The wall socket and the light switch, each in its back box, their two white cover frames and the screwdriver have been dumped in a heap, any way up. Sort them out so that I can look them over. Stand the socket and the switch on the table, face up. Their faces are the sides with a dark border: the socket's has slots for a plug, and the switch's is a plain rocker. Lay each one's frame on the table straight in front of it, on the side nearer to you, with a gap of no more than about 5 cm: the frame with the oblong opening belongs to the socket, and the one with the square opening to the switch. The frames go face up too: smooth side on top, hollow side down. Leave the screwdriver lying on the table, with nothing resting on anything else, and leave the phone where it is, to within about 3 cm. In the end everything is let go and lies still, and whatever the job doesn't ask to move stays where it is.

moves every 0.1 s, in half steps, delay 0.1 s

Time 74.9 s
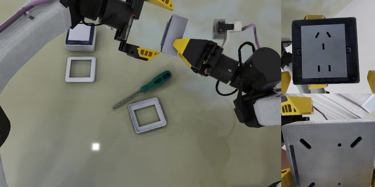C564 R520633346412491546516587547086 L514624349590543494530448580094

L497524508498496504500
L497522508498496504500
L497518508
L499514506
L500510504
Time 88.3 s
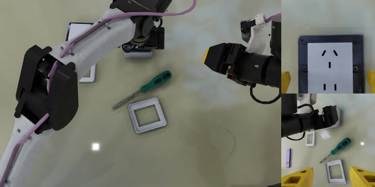C564 R539636338443562554576565504044 L497672377495590544600505501094

R501546512470542483500 L457420471509502495500
R499542508472538483500 L447440472507502495500
R487542509472536481500 L427456462
R481544506470534481500 L425446470506502497500
R486546503470536479500 L430436475513504493500
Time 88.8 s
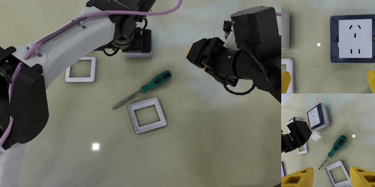C564 R532641341458575551579558480044 L486663368494591542600506501094

R490546503470536479500 L434434473513504493500
R490546501470536479500 L435438471511504493500
R490546499470536479500 L433442471511504493500
R490546497470534477500 L433448467509504495500
R490546495468534477500 L431450465509502495500
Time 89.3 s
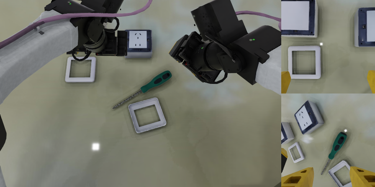C564 R525645343471585544577548459044 L471655360495590543600505501094

R491548493468534475500 L433450465509502495500
R491548491468534475500 L431452463509502495500
R493550487468532475500 L429454463507502495500
R495550485469532473500 L428456460507502495500
R497548486469532473500 L428460457504502496500
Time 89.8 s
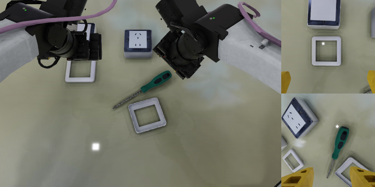C564 R517650346482593533572535440044 L456647353496589545600502504094

R489552485463534470500 L436466457
R486556482459536468500 L446470460502502498500
R500550478467528471500 L467482471
R507552471467526469500 L484492480
R516546465467526469500 L495496487
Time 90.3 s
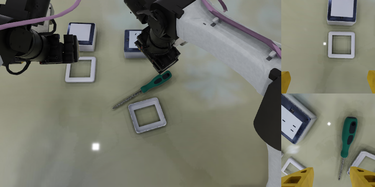C564 R509655349492598520562520424044 L445642347496589546600501505094

R505544474469524471500 L497498492
R513544469473518473500 L497498492
R524546462476512475500 L497496492
R528542461480506478500 L496494496
R525542468484504480500 L498490500
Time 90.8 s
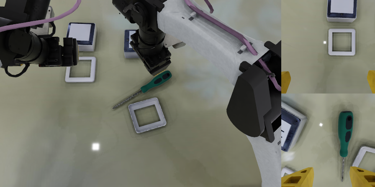C564 R506659350499599511554509416044 L445642346497589545600501504094

R523546470486502480500 L498494502
R523552472486502480500
R523556472486502480500
R521552474486502482500
R521548474488502483500
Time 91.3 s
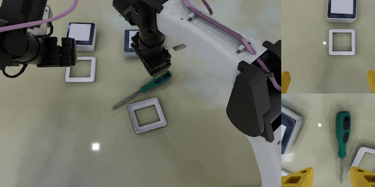C564 R506660349500600509553508416044 L445642345497589546600501504094

R521542474488500483500
R523540474488500483500
R521536476488500483500
R521536474488500483500
R521532476490500483500
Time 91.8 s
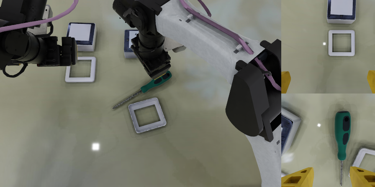C564 R507663349501600508553506415044 L445641346498588547600501504094

R518520480491500487500
R515506491497500492500
R510498499
R508498501
R504498502
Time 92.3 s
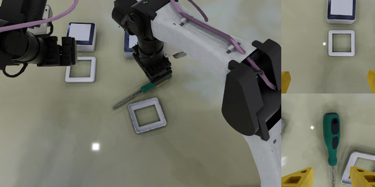C564 R509666346507600503553499415044 L445641346498588547600501504094

hold
R500496504
R500496502
R500496502
R498496502
R498496502
R498496502
R498496502
R498496502
R498510502505498494500
R500524500509498489500
R502540502512498483500
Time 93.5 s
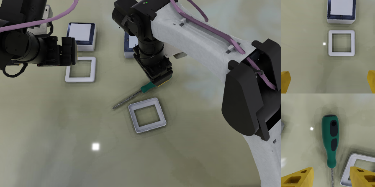C564 R509667346509599504553499415044 L445641346498588547600501504094

R502550500512496483500
R499544506512498485500
R503544510509500491500
R505542513507500495500
R507540511
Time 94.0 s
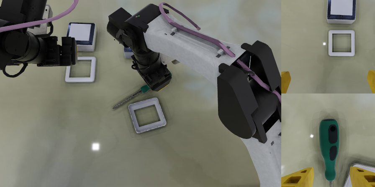C564 R510673345517598510555499416044 L445641346498588547600501504094

R505536511
R503530510
R501530508
R503532508
R505534507
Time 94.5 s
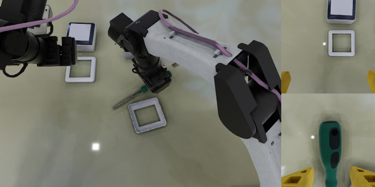C564 R510676346517598511555500416044 L445641346498588547600501504094

R508530505
R508526505
R506520505
R506520505
R508520505
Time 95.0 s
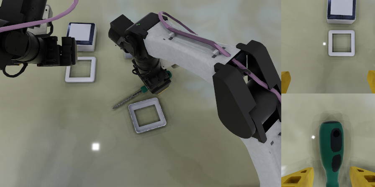C564 R510678346516598512555501416044 L445641346498588547600501504094

R508520505
R506518503498500496466
R504510500498500498466
R500502500500500498483
R500502500500500498484
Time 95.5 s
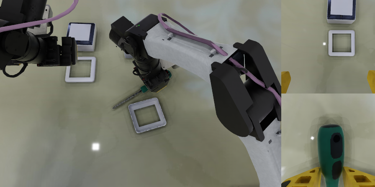C564 R511680347518598511555500416026 L445641346498588547600501504094

R500502500500500498484
R500502500500500500484
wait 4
R500490500
R500480500
R504452500
R508424501
R536428506498500504490
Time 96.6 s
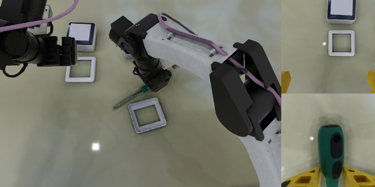C564 R511679347519598511555499416026 L445641346498588547600501504094

R565440509497500506490
R584452506497502508490
R584450508499500514490
R569450515504498521490
R563454516504496522490
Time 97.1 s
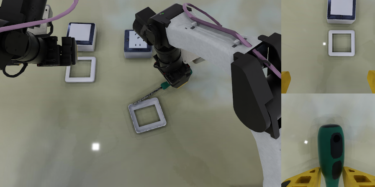C564 R527676348522597504552492415026 L445641346498588547600501504094

R533458513506496521490
R533460515506494521490
R541462516506494523490
R557462514504496522490
R543458516506498521490
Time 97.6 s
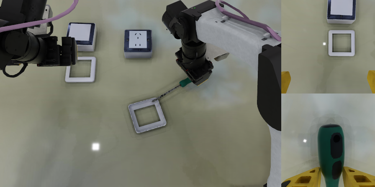C564 R541677350518598502552492415026 L445641346498588547600501504094

R541460516508496521490
R541462514506494521490
R547464513506494521490
R537462516508496519490
R521474514508496517490
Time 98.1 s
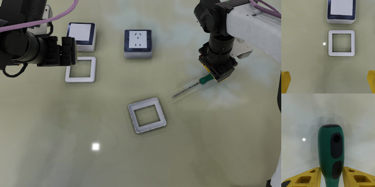C564 R555677352513599498551492414026 L445641346498588547600501504094

R507484511510494517490
R501492510510494517490
R499488510511496515490
R497486514511498513490
R491494511509500513490
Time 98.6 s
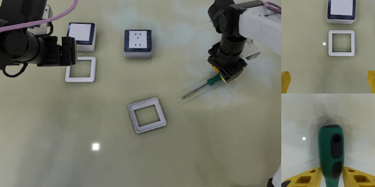C564 R560679352510599499553494415026 L445641346498588547600501504094

R487498509507500511490
R487504507507500511490
R487510507507500511490
R487510505507500511490
R487514505505500511490
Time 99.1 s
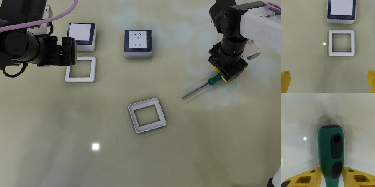C564 R560679352510600500553495415026 L445641346498588547600501504094

R487518505503500510490
R487518505503500510490
R487516505503500510490
R487516505503500510490
R487518505503500510490
R487516505503500510490
R487516505503500510490
R487516505503500510518
R487516505503500510518
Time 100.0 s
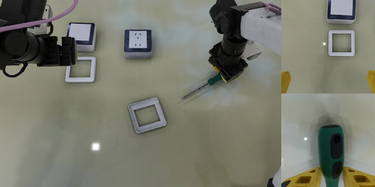C564 R560680352510600501553496415027 L445641346498588547600501504094

R487514505503500510514
R489496507503500508500
R491488509505500507500
R491488507503500506500
R491488507504500504500
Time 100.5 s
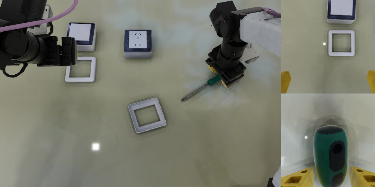C564 R560683352507600501553497415042 L445641346498588547600501504094

R496488504
R500488500
R502488500
R502488500
R502488500
R502488500
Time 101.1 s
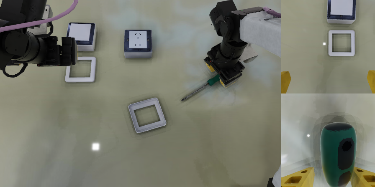C564 R558683353504600501553499415042 L445641346498588547600501504094

R502490502
R502492502
R502496502
hold
hold
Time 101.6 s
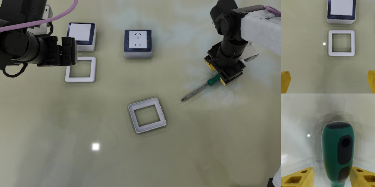C564 R558682353504600502553499415042 L445641346498588547600501504094

hold
R504498498 L519508490496498500460
R505494494 L536518478492496497460
R505482494 L556530465488492499460
R503472492 L569538457486490499477
R503466492 L569542451484484498487
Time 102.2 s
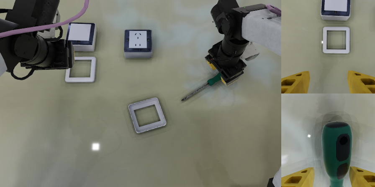C564 R559680353505600503553500415042 L451643343499590545600500504040

R503474494 L544534462488484501500
R503470494500498498500 L540534462488482501500
R505468490500496498500 L546536458488482501500
R507460493500494498500 L557540454484482500500
R505468494500494498500 L546532460488486501500
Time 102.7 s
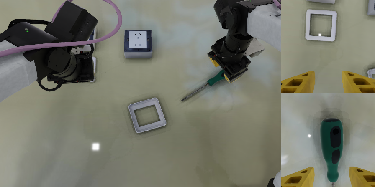C564 R559673352505600503553500415042 L463650336498593537600499510033

R511470491502488496500 L544528464488484501500
R518472484503482494500 L550522465490482499500
R524468478505476494500 L562526460488482499500
R522480480503480494500 L550518467492486499500
R525484476501478492500 L548518467490486499500
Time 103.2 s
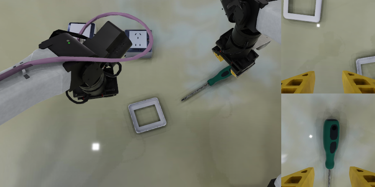C564 R561664351506599509560504420042 L475657329496596529599500515033

R526488477501476492500 L554520463490484499500
R531484471503472490500 L567526458486484499500
R526488479503478492500 L552522461488488499500
R524484482505476492500 L546522462488486499500
R522490484503476492500 L542520464488486499500
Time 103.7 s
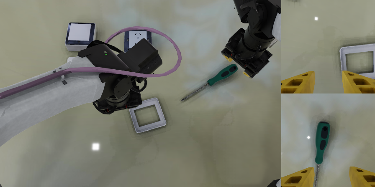C564 R565658348508599515570505429042 L487662323495597524598500521033

R524492482503476492500 L544522466488486499500
R522492486503480494500 L542522464488490499500
R517496488503482494500 L531516467490492501500
R511504493500488496500 L519508476492492501500
R509508493498490498500 L510510483494494501500
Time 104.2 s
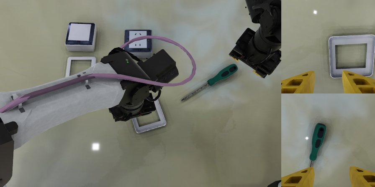C564 R568653345509598520578506438042 L494667320495598520596499527033

R509510495498490498500 L503514486494496501500
R509508493498492498500 L503518488494498501500
R509506493500492498500 L503522488494498501500
R509506493500492498500 L503526488
R509506493500492498500 L501528488494500503500
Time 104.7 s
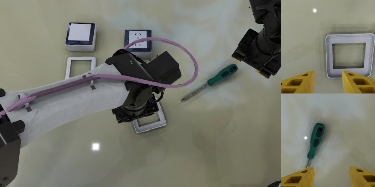C564 R569652344509597522581505442042 L495668319496598519596499529033

R507508495498494498500 L499526486494500503500
R506512497 L497520486496500504500
R504514498 L495516485
R504514498 L497512486
R502514500 L497510486
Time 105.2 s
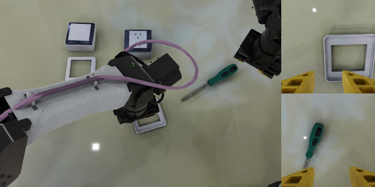C564 R570651344509597522583505444042 L496670320496598518596499529033

R502514500 L495510485496500504500
R502514500 L495510485496500504500
R502512498 L495508489
R502510502 L497504494
R500506504 L496502496
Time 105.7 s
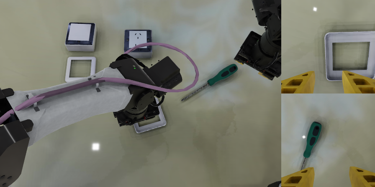C564 R570652343509597521583504444042 L496671318495598517596500529033

R500506504 L496500498
R500506504 L496500498
R500506502
R500504500
hold
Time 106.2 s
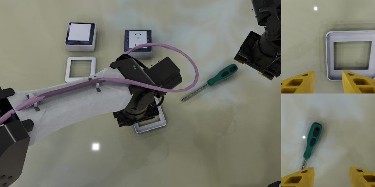C564 R570653343509597521583504444042 L495672318495598517596500529033

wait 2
L502514502
L504526504
L503538506
L507538511502498498500
L509530513
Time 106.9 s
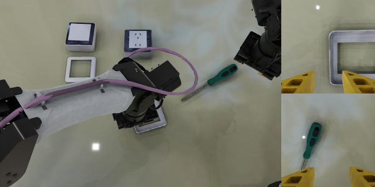C564 R571653343509597521583504444042 L494676317492599515596503529033

L511522515505498494500
L509516515505498494500
L509514513505498494500
L507516513503498494500
L505518513
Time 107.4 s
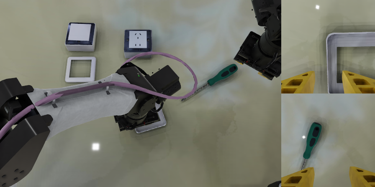C564 R571653343509597521583504444042 L495680318492599515596503529033

L505518513
L505512513
L505506513
L503502512
L503500512
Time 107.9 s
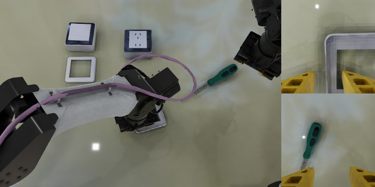C564 R571653343509597521583504444042 L495683318493599515596503529033

L503500512
L503500512
L503500510504498496467
L501500510504500498467
L497500508502500500487
L497500506502500500490
L498500504502500500490
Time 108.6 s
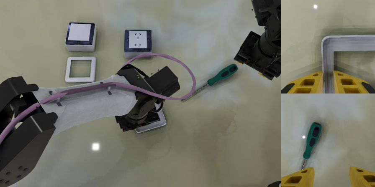C564 R571653343509597521583504444042 L496683319494599515595501530011

L498500502502500502490
hold
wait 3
R492496499503498506489 L498488502
R486492497505496513489 L498476502
R471482491510492525494 L500448502502500498490
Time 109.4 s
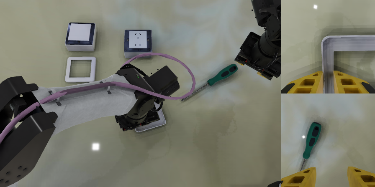C564 R570653343509598520583504444035 L496683319494599515595501530011

R455466491516490536500 L502420502
R445452490524488545500 L507410507504502482490
R438448494525486549500 L517406512508506465490
R436452494523486551500 L519416512509508451490
R434454495523484551500 L525434509508510444490
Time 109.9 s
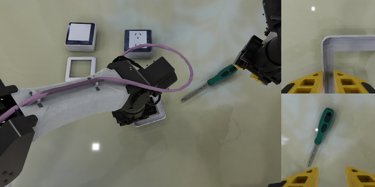C564 R565650339489596526583524449032 L495674320500598518595495531011

R432452495523484553500 L537444510506514440490
R432448493525484553500 L549442513508516437490
R432444495527484553500 L555436516511516433490
R432442495527484553500 L557428516513518431490
R432440495527484555500 L558424518515518429490
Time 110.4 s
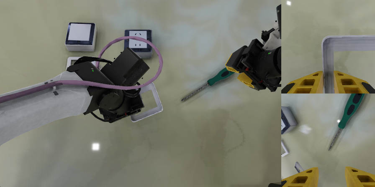C564 R555645335461586533576550458032 L494669322527594520590468528012

R432440495527484555500 L558422518517518429490
R432438495526484557500 L558418518517518427490
R432434495526484557500 L558414518519520428490
R432430495528484557500 L558408520519520428490
R434426495529484555500 L556404520522520426490
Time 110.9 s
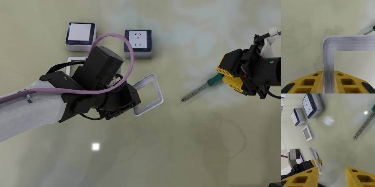C564 R545640332436568537560573468032 L497665324556580523576440524012

R434424493531484555500 L555398518522520426490
R434422493531484555500 L553396515522520424490
R433420489530482557500 L553390515524520424490
R433416487530482557500 L551386515524520424490
R435412487532482558500 L547388513524520424490
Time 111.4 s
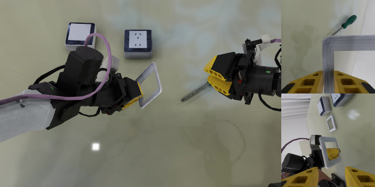C564 R536636330419543539537590477032 L501659328580555525552416517011

R437408486535480556500 L543396510524520426490
R441406488535482552500 L538404506523520432490
R449408489534484546500 L534404503522520438490
R457416490530486539500 L530402501524520444490
R469430493525490531500 L522410496523518456490
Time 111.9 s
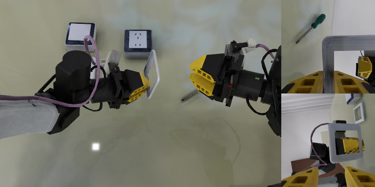C564 R526630328408516536512598488032 L506652331594524525522403512012

R475440493522492522500 L515422491522516466490
R476450496521494514500 L511434489519514472490
R476458498517494510500 L511446489516514478490
R476466500515496508500 L509454489514512479490
R478468504513498507500 L509456489514512481490
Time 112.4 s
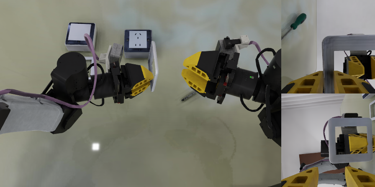C564 R522625327406506533504600493032 L508646332597509524508401507012

R477464506515498508500 L507456489514512481490
R483462504515498508500 L507460487514512485490
R490460503515498508500 L507464487513512487490
R492458503515500508500 L505466486513512489490
R492458501515498508500 L505468486511512491490
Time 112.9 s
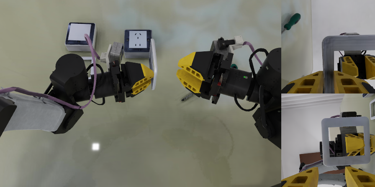C564 R520626327406506533503600492032 L508644333597504523503400505012

R492460501515498508500 L505474488509510493490
R492460501516498506500 L505480492507506495490
R494464501514498505500 L502484496506504497490
R496474502510498503500 L502490500
R498486500 L502492502
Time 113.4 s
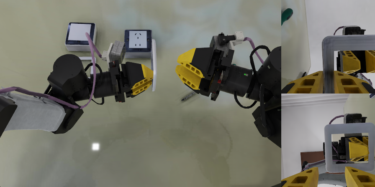C564 R519622328406502533501600498032 L508641331598500518500400502012

R500496498 L502494504
L502494504
L502496504
hold
hold
